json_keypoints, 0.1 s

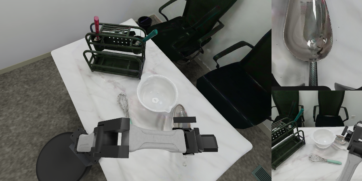R 319 -391 54, 39 -13 -91, 56 -75 35, 62. Camera 136 -215 724, 34 29 -90, 65 -76 0
{"arm": {"points": [271.6, -376.1, 163.4, 295.4, -360.5, 39.8, 341.8, -422.4, 68.3]}}

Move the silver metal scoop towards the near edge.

{"arm": {"points": [275.0, -369.4, 154.6, 297.6, -351.1, 31.1, 344.4, -413.5, 57.9]}}
